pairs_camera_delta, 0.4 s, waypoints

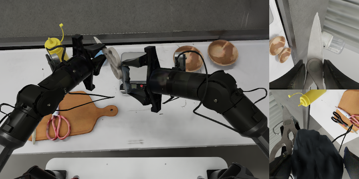R -13 -31 557, -79 -14 60, 14 91 40, 74. L -92 -105 604, 51 -58 63, -7 -76 -65, 25. Camera 863, -1 -39 -92

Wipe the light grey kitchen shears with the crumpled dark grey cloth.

R: position x=-17 y=-55 z=-28 rotation rx=+14.3 ry=-1.7 rz=+2.7 grip=-41 | L: rotation rx=+0.1 ry=+0.3 rz=-0.4 grip=-25
